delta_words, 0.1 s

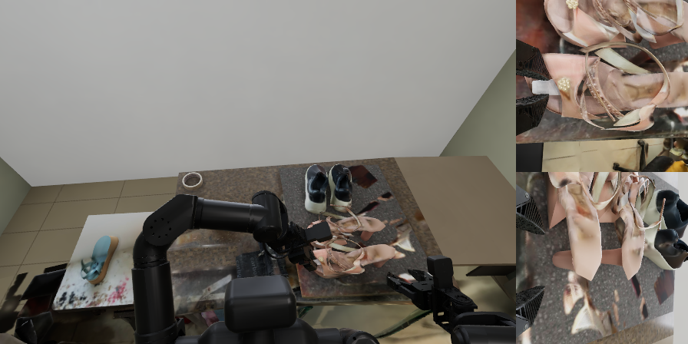R 449 865 322, -7 71 70, 99 -1 11, 63. L 182 899 375, 49 87 6, 10 1 -99, 18. Camera 1009, -1 75 66, 100 1 0

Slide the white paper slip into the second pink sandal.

R right 0 open 1 L down 2 near 1 tipaway 0 open 15
